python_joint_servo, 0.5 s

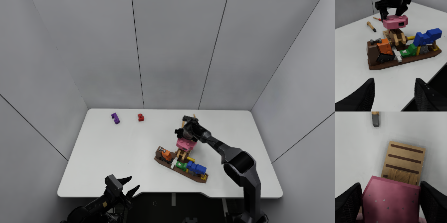R joints 36 120 -97 -16 58 56, 414 -71 118, 33 -2 -94, -21 -98 -5, 61. L joints -30 10 -17 -16 38 19, 124 185 220, 65 -62 -44, -69 -73 0, 42. Camera -101 59 970, 63 -2 -77, 0 -100 2
right.servo_j([0.636, 2.102, -1.691, -0.287, 1.009, 0.971])
right.gripper.move(0.061)
left.servo_j([-0.517, 0.169, -0.291, -0.283, 0.666, 0.335])
left.gripper.move(0.042)

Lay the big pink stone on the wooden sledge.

right.servo_j([0.639, 2.104, -1.653, -0.295, 0.976, 0.993])
right.gripper.move(0.021)
left.servo_j([-0.517, 0.171, -0.291, -0.283, 0.666, 0.335])
left.gripper.move(0.043)
